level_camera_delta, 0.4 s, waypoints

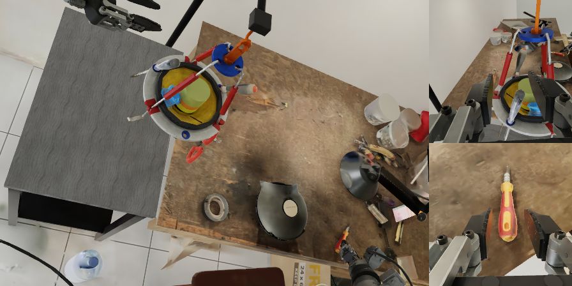R 873 880 122, 44 71 55, 78 0 -62, 35. L 146 515 421, 95 29 14, 14 1 -99, 36. Camera 926, 42 84 35, 90 -44 0

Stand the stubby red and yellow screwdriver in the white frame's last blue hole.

R507533508500501501501 L500500500500500500501
